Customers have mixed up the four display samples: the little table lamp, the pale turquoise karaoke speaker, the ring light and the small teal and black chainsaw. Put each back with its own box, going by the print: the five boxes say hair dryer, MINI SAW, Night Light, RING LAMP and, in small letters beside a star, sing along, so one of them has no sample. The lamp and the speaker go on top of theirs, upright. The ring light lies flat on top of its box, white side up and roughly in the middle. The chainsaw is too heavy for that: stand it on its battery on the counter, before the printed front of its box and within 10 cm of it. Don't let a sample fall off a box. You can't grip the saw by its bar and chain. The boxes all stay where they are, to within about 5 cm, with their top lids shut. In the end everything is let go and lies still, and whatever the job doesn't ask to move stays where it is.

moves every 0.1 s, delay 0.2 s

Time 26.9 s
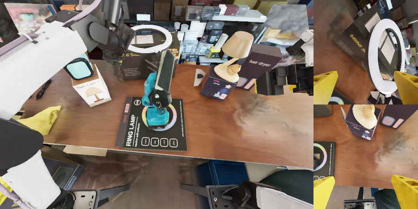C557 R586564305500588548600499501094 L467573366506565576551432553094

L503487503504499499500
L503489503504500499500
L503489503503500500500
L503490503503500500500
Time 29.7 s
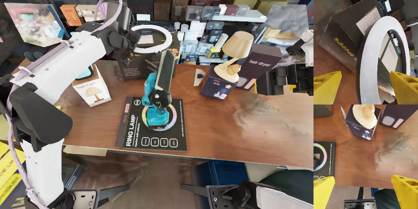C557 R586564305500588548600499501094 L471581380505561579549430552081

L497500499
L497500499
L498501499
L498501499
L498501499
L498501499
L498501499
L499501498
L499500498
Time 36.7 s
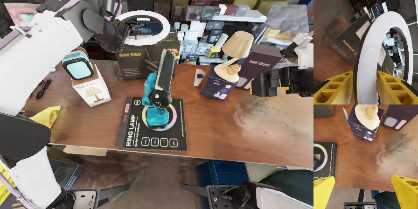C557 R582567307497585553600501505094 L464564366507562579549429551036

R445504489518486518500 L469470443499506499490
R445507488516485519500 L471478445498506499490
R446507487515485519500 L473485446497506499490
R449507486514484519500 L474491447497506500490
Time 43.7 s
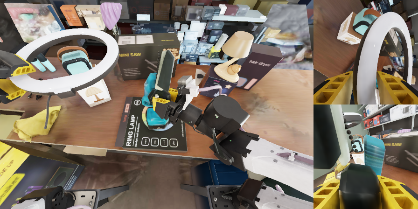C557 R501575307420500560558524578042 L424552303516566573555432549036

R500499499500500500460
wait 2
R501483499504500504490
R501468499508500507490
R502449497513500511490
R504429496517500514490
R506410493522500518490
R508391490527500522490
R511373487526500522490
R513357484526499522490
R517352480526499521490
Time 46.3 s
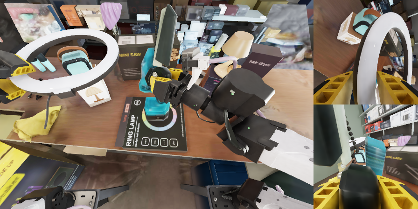C557 R499555313420494560557524578041 L424552303516566573555432549036

R504417539525501513490
R502415538526501513490
R500410536527500513490
R500405535528501514490
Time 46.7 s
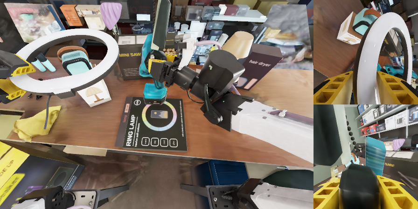C557 R497559335424494565562523575041 L424552303516566573555432549036

R501401535529502515490
R502407531528502514490
R503415527526502512490
R504427516524501511490
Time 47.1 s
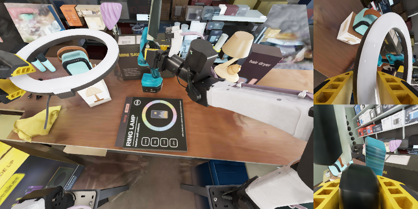C557 R493562354426492567564523573041 L424552303516566573555432549036

R504434507523500511490
R505434498523499510490
R505431494523499510490
R506422491524499511490
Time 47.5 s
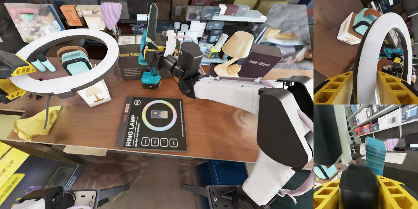C557 R492574364428496569566524571041 L424552303516566573555432549036

R507418489525499512490
R508419488524499511490
R508424489522499510490
R507432489519499508490
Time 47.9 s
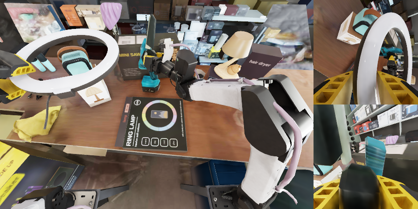C557 R491578365428494569566524571041 L424552303516566573555432549036

R507438490517499507490
R507441490516499507490
R507443490515498507490
R506445490515498506490
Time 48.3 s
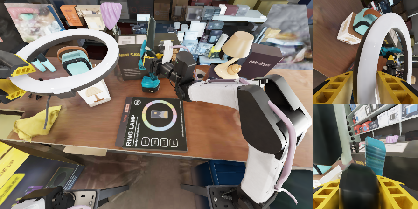C557 R491581366428495569566524571041 L424552303516566573555432549036

R506451491513498506490
R506457492512499505490
R505463492510498504490
R505469493509498503490
R505475493507498503490
R504482493506498502490
R504488494504498501490
R504494494503498500490
R504500494501498500490
R504507495500499499490
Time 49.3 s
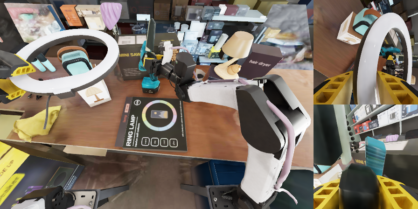C557 R491582366428496569566524571041 L424552303516566573555432549036

R504513495498498498490
R504519495497498497490
R503525495496498497490
R504531495494498496490
R503537495492499495490
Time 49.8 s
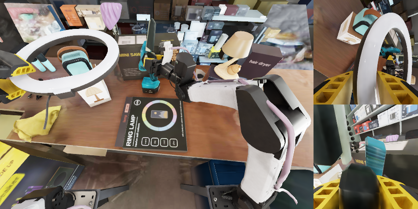C557 R491582365428495569566524571041 L424552303516566573555432549036

R503537495492499495490
R504536495493499495490
R503536495493499495490
R503536495493499495490
R503536495492499495490
R503536495492499495490
R503536495493499495490
R503536495493499495490
R503536495492499495490
R502518498496499498540
R500499500500500500540
R500499500500500500540
R500499500500500500516
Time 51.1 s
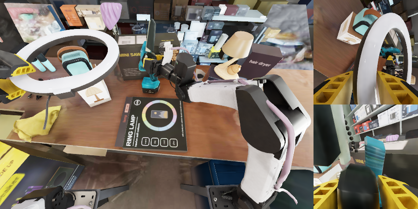C557 R491582365428496569566524571078 L424552303516566573555432549036

R500499500500500500510
hold
hold
hold
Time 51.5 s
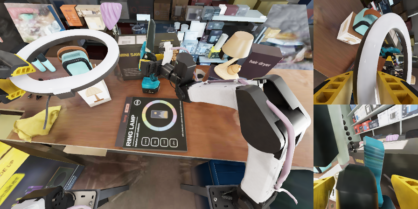C557 R491582365428496569566524571093 L424552303516566573555432549036

R512498492501499500500
R523496484
R535497475501500499500
R542492469
R548483469501500497500
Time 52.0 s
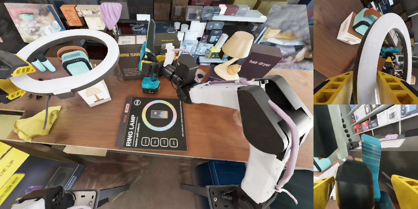C557 R496584363429497570567525570093 L424552303516566573555432549036

R552481471498501494500
R560474472498503492500 L510507500501503501490
R564468472500504492500 L521514501501506502490
R565465470501504492500 L535529500500511502490
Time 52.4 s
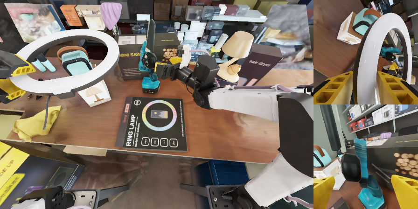C557 R514579356432504574572525565093 L424551303516566574556432548036

R564467468501504491500 L543542499498513502490
R563472465502505491500 L545551500496513502490
R562474464503505490500 L545554501496513503490
R563478466502507489500 L543561503495512504490
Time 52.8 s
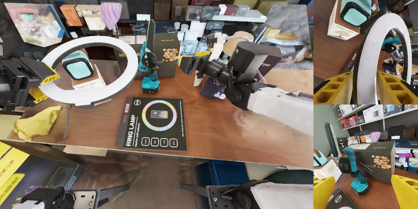C557 R537566349441511580580521556093 L439561304528564571565433535036

R563480468503507489500 L542566505494512504490
R566479478504508488500 L540566505494512505490
R568477486504509487500 L539566505494513505490
R567477501504509487500 L538563504495515505490
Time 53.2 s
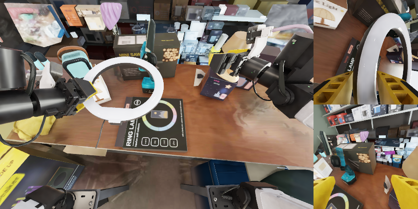C557 R562560340455519587589515543093 L455578306538566564572435524036

R564477511504508487500 L538561505496516505490
R545489528502504489500 L536560504496518505490
R527505540500502492500 L533560502496518505490
R509510529499499495500 L527558498496516505490
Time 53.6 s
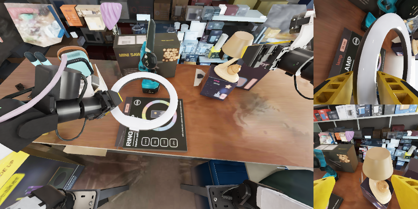C557 R583553342469522593595505530093 L466593310544568558576437515036

R504506514500499497500 L522556495496514504490
R500497503502499497500 L515551492497511503490
R499495500503499498500 L509547491497508503490
R499498500 L505540489497506503490
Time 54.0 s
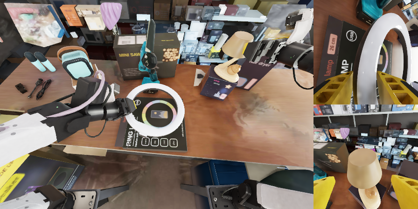C557 R589555350471525592596502529093 L475610314550570550580440504036

L503536489497504502490
L502526488497503502490
L501519488496503501490
L501513489497503501490
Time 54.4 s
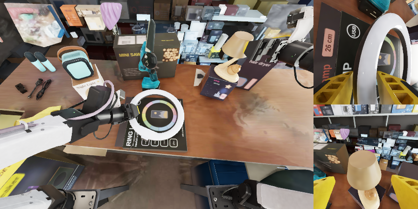C557 R589555351471524593596502529093 L476619314551571549581441503036

L501512490497503501490
L501512490497502501490
R499502499 L501512490497502501490
R499502499 L500512490497502501490
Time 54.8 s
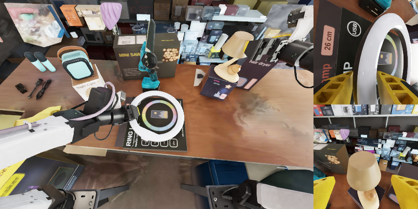C557 R589554351472524593596501529093 L476619313551571548581441502036

R499502499 L500512490497502501490
R499502499 L501512490497502501490
R499502499 L500512490498502501490
R499502499 L500512490498502501490
R498502499 L500512490497502501490
R498502499 L500512490497502501490
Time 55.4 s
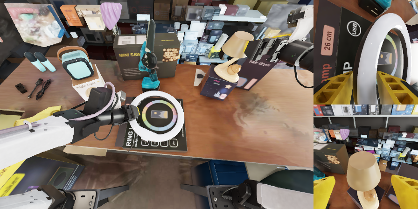C557 R589554351472523593596500529093 L476619313551571548581441502036

R499502499 L501511491497502501490
R499502499 L501511491497502501490
R499502499 L500511491498502501490
R498502499 L500511491498502501490
R498502499 L500511491497502501490
R499502499 L500511491497502501490
R499502499 L501511491498502501490
R499502499 L500511491498502501490
R499502499 L500511491497502501490
R499502499 L500511491497502502490
R499502499 L500511491498502502490
R499502499 L500511491498502501490
R495503509 L500514490497502501490
R492504518 L500517489497502501490
R489506529 L500520488497502501490
R491508536 L500522486497502502490
R494502535500504500500 L500520486497501502490
